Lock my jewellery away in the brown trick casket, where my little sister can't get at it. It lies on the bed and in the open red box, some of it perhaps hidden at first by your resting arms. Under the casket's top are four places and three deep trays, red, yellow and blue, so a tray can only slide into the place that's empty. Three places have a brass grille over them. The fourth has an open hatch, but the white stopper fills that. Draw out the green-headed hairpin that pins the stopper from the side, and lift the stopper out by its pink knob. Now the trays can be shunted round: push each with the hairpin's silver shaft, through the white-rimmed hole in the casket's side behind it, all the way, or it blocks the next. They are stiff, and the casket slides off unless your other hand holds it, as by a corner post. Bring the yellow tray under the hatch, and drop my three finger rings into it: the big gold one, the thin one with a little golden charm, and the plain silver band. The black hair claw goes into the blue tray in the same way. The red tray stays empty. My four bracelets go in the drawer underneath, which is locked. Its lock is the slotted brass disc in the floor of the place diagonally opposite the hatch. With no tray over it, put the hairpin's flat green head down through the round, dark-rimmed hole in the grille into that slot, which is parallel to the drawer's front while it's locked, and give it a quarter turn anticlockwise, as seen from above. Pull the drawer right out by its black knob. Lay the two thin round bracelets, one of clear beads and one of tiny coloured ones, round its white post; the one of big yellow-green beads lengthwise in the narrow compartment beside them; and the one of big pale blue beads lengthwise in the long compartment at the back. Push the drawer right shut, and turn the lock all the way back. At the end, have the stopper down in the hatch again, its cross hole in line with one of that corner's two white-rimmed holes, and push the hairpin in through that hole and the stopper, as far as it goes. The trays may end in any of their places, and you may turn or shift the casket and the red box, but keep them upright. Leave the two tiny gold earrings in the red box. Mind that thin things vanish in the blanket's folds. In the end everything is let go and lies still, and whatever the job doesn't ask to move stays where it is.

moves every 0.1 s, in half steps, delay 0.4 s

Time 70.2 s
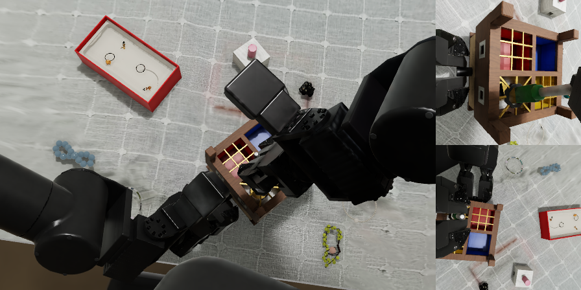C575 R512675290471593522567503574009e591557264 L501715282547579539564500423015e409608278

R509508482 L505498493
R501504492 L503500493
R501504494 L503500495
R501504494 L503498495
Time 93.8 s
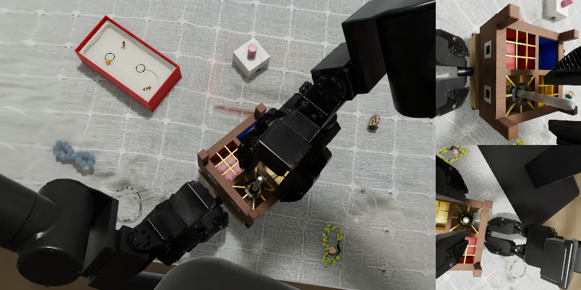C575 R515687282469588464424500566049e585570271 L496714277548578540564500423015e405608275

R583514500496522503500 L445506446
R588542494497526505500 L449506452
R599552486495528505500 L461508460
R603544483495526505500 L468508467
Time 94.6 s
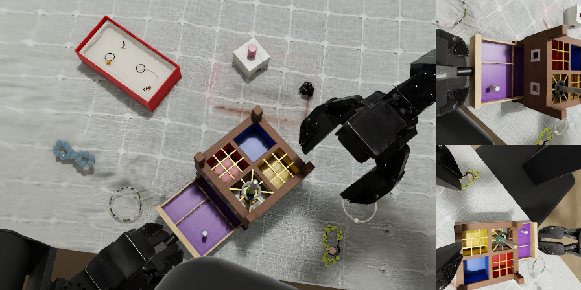C575 R539686284458585469440500580078e605571259 L477714262548577541564500423015e391605263

R578582491499524504500 L494506489
R578584493497524505500 L494506489
R548552496498514502500 L494506489
R516518501 L494506489
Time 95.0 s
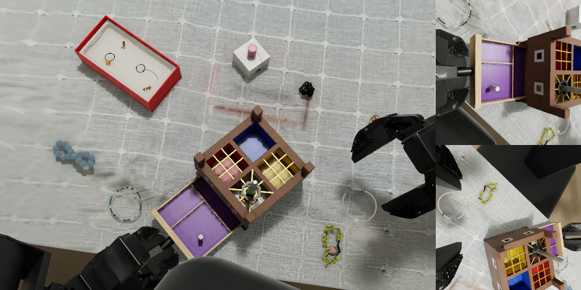C575 R559696282450583476455500590078e615579250 L476714261548578540564500423015e390605262

R495496509 L494506487
R497496507 L494506489
R497496505 L496504490
R497496505 L497504492
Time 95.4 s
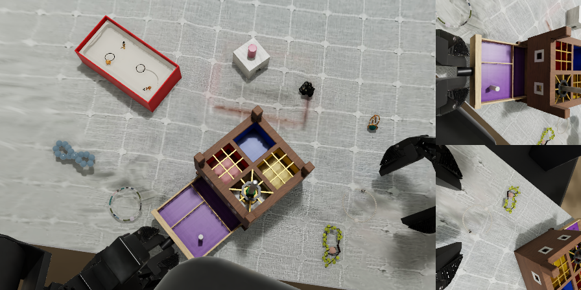C575 R571710280446582480467501594078e618589247 L476714261548578540564500423015e390605262

R497496505 L497504492
R497496505 L497504492
R497496505 L497504492
R499496506 L497504492
R499496506 L497502494
R499496504 L497502496
R499496504
R499496504
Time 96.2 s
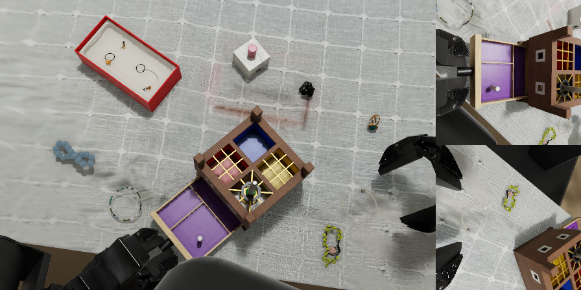C575 R570710280446582481467500594078e618589247 L476714260548578540564500423015e390605262

R499496504
R499498504
R499498504
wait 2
R479522497
R458544493
R455552483
R465550483
R478538489
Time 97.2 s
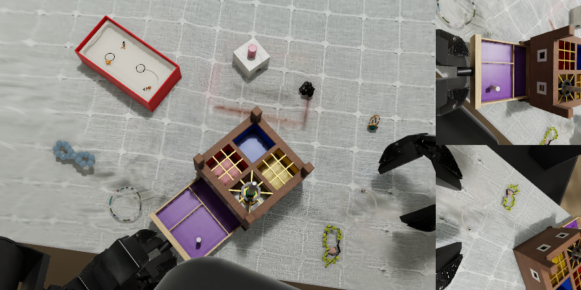C575 R570710281446582482467500594078e617590248 L475715260548579540564500423015e389605262

R484528490
R495514495
R499506496
hold
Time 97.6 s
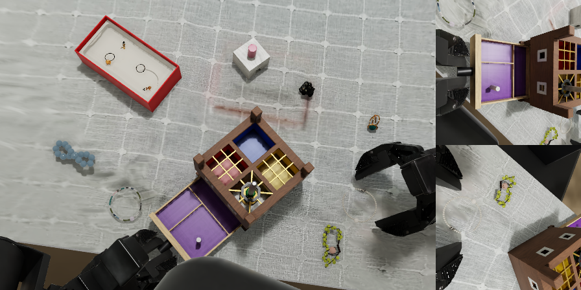C575 R562719279446582481467500594078e614595251 L475715260548579540564500423015e389605262

hold
hold
hold
hold
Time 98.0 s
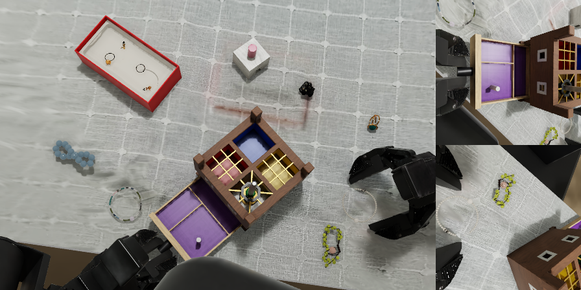C575 R561721278446582481467500594078e612597252 L475715260548579540564500423015e389605262

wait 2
R500500500500500500494
R500500500500500500494
R500500500500500500494
R500500500500500500488
R500500500500500500488
R500500500500500500488
R500500500500500500488
R500502500500500500488
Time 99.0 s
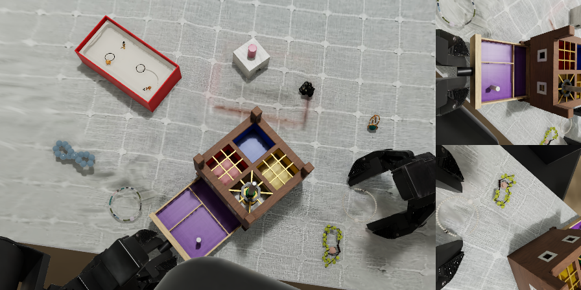C575 R561721278446582481467500594071e612597252 L475715260548579540564500423015e389605262

R500502500500500500494
R500502500500500500494
R500502500500500498494
R502500500500500498504
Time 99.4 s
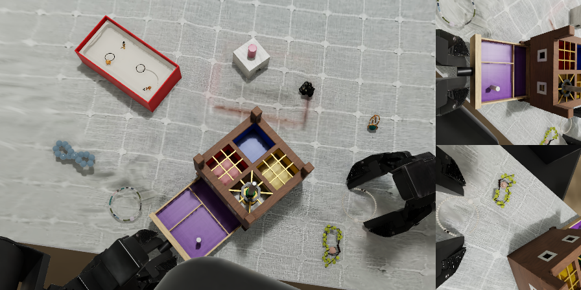C575 R560721278446582481467500594063e612597252 L475715260548579540564500423015e389605262

R502498500
R504498499
R500500500
hold
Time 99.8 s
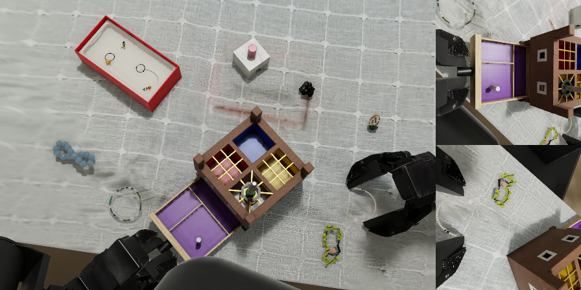C575 R560721278446582481467500594063e612597252 L475715260548579540564500423015e389605262

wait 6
R510466500 L500500500500500500534
R516432501 L500500500500500500534
R497410482502496502500 L500500500500500500529
R470406456500492502500 L500500502500500500514
R453406437498488502500 L487466494
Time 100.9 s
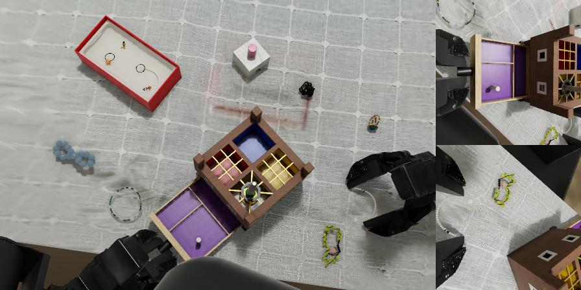C575 R561720278446582481467500594063e613595251 L475715260548579539564500423017e389605262

R451408435500488502500 L475434486
R444410432500488502500 L453442520500516502500
R440412433500488502500 L438466553502532502500
R461446460500492502500 L448482565507520503500
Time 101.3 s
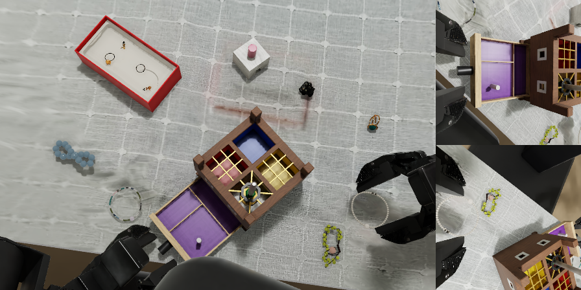C575 R559704272447582479464500593063e619582245 L475714259548579539564499423047e388603260

R447464464500490502500 L443492572505528503500
R424464458500488500500e488486516 L429498583502542502500
R390468457500486502500e467490548 L408502606507548505500
R381486469500486502500 L411504602507548505500
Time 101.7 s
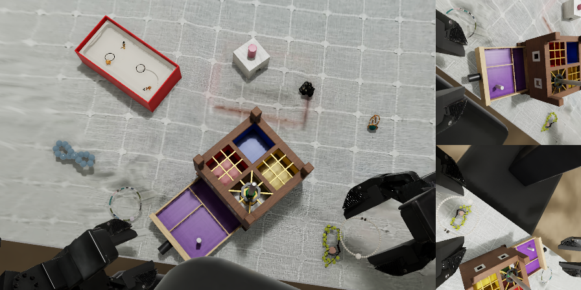C575 R549688260448582476457500590063e623570239 L467705260553579530552498415048e379588251

R381508479500484502500 L413504599505548505500
R381520491500486502500 L417504597505548505500
R386534509500488502500 L419504597505548503500
R390542520500488502500 L420506592505548503500
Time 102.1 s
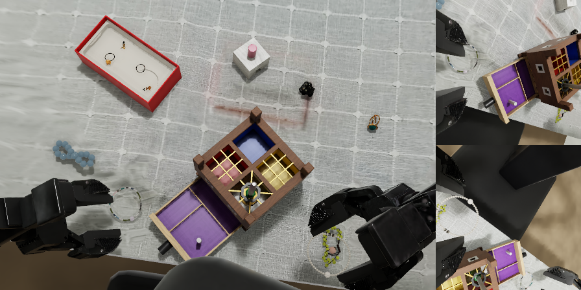C575 R533683253451583472451500587063e618568245 L453705274559580512524497403048e381577254

R395550529500490502500 L418508593505548503500
R394552532500490502500 L419508586503550504500
R398554533500490502500 L454510552503528504500
R400554533498492502500 L487510520502506502500
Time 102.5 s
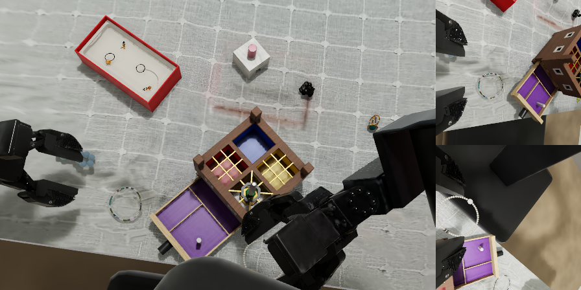C575 R511688253454582468443500582063e600573263 L437705292559581492488499401048e385580261

R435560521 L500504498
R467566511500498500500 L501500504
R492544503e497554492 L503498504
R498516498e511532492 L501498504
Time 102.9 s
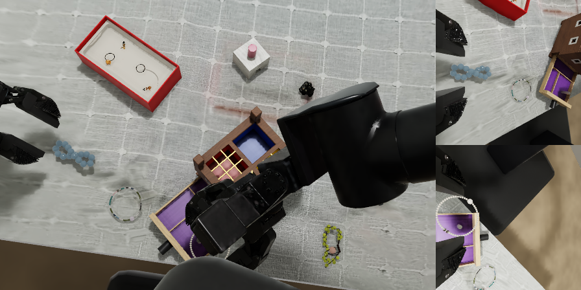C575 R491699258456582464437500578063e582586273 L425706305553582479463500407048e393591270

R494498499 L501498506
R494496499 L501500506
R496498499 L501500504
R498498498 L503498504
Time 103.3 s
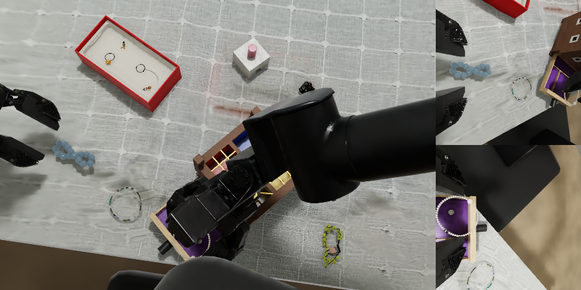C575 R485709261457583463435500576063e574596274 L425706304553582478463499407048e393591270

L503498504
L501498504
R498498498498500502504 L501498504
R498498498498500502504 L501498504
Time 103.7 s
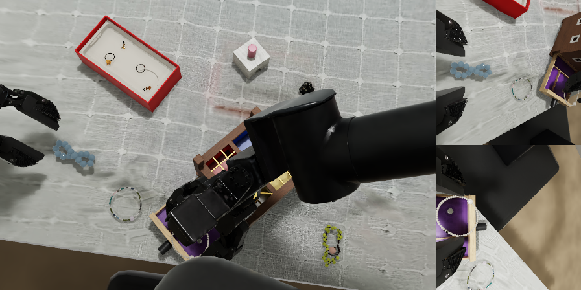C575 R485709261457582464436500577063e575597273 L425706304553582478463499407048e393591270

L501500504
R500500500500500500504 L500500500
R500500500500500500504
hold
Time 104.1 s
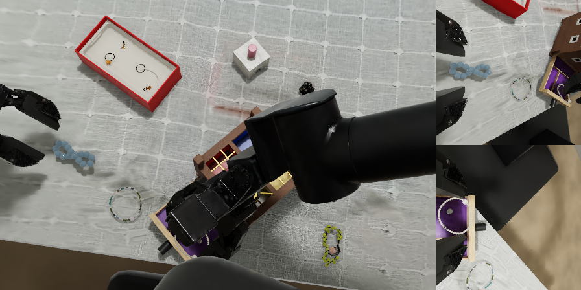C575 R484709260456582463436500576056e575597273 L425706305553582478463499407048e393591270

R500500500500500500504
R500500500500500500504
hold
R500500500500500500504
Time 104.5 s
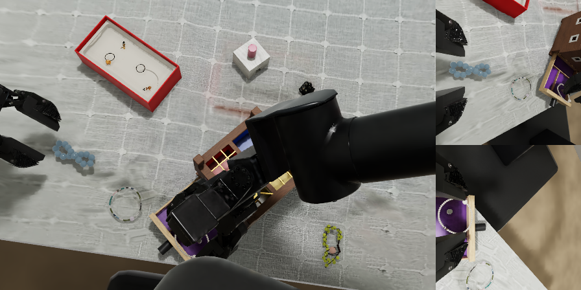C575 R484709260456582463436500577050e575597273 L425706304553582478463499407048e393591270

hold
R500500500500500500504
R500500500500500500504
hold
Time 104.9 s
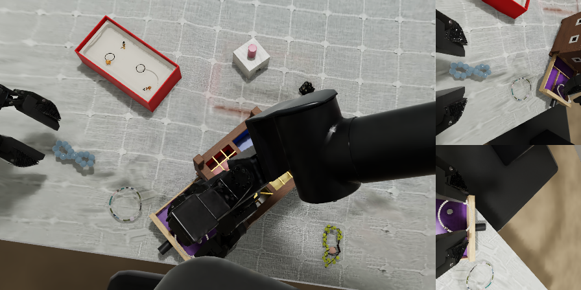C575 R485709260456582463436500577044e575597273 L425706304553582479463500407048e393591270

R500500500500500500504
hold
R500500500500500500504
R500500500500500500504
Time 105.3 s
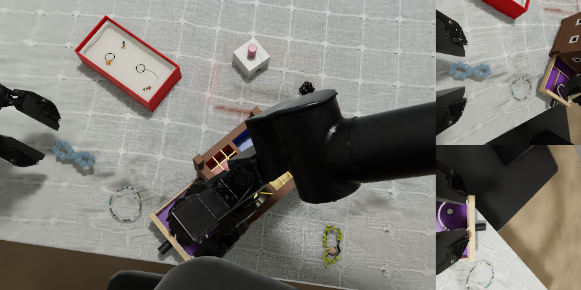C575 R485709260456582463436500577038e575597273 L425706304553582479463500407048e393591270

hold
R500500500500500500504
hold
R500500500500500500504
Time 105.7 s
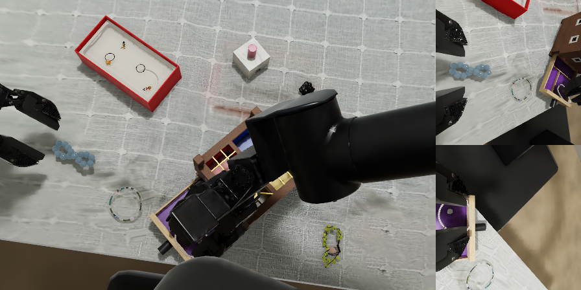C575 R485709260456582463436500577032e575597273 L425706304553582479463500407048e393591270

R500500500500500500504
hold
R500500500500500500504
hold
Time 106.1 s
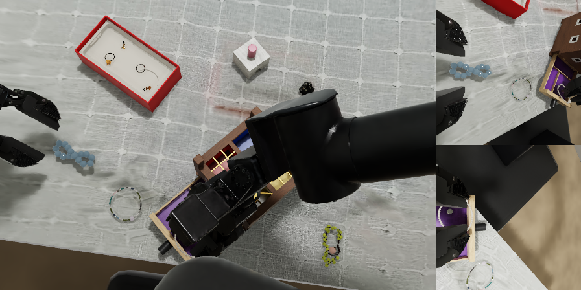C575 R485709260456582463436500577026e575597273 L425706304553582479463500407048e393591270

R500500500500500500504
R500500500500500500504
hold
R500500500500500500504
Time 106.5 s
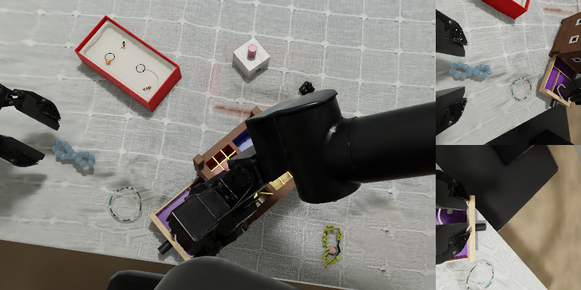C575 R485709260456582463436500577019e575597273 L425706304553582479463500407048e393591270

hold
R500500500500500500504
R500500500500500500504
hold
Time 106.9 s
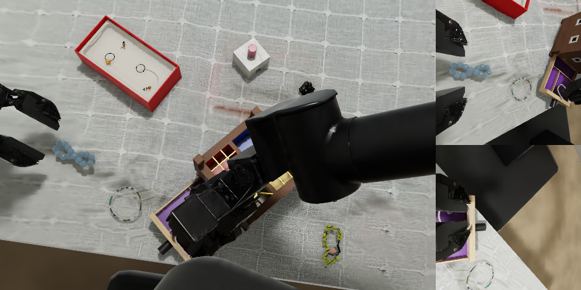C575 R485709260456582463436500577013e575597273 L425706304553582479463500407048e393591270

R500500500500500500504
hold
R500500500500500500504
R500500500500500500504
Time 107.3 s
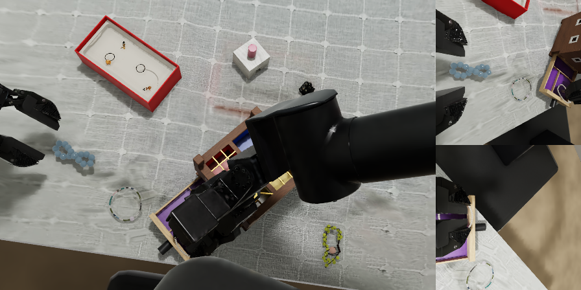C575 R485709260456582463436500577007e575597273 L425706304553582479463500407048e393591270

hold
R500500500500500500504
hold
R500494500502500498540
